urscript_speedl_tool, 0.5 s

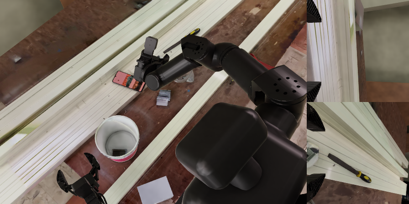R 24 1020 762, 31 56 77, 93 0 -37, 82. L -325 994 219, -58 24 77, 80 1 60, 105. Camera 1140, 0 90 43, 100 0 0

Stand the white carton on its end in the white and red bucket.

speedl(in_tool([0.001, 0.000, 0.001, 0.00, 0.00, 0.00]), a=5) # right
rq_move(55) # right
speedl(in_tool([-0.036, 0.047, -0.099, -0.60, -0.04, 0.20]), a=5) # left
rq_move(0) # left
